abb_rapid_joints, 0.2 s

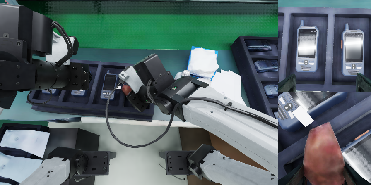R joints 39 75 44 -26 -10 -10, 234 16 95, 31 48 -82, 79 -61 -5, 42. L joints -8 61 62 -62 -3 -5, 251 184 199, 49 -1 -87, -4 -100 -1, 71. Camera 47 -3 546, 40 -1 -92, 0 -100 1
T_ROB_R: MoveAbsJ [39.0,75.0,44.0,-25.7,-10.1,-9.6], vmax, fine, tool0;
T_ROB_R: g_MoveTo 41.9;
T_ROB_L: MoveAbsJ [-8.5,60.9,62.3,-62.4,-3.3,-4.8], vmax, fine, tool0;
T_ROB_L: g_MoveTo 71.5;

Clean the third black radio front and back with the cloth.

T_ROB_R: MoveAbsJ [41.2,75.6,41.2,-27.8,-10.5,-6.3], vmax, fine, tool0;
T_ROB_R: g_MoveTo 0.0;
T_ROB_L: MoveAbsJ [-8.4,60.7,62.2,-62.3,-3.3,-5.0], vmax, fine, tool0;
T_ROB_L: g_MoveTo 72.3;
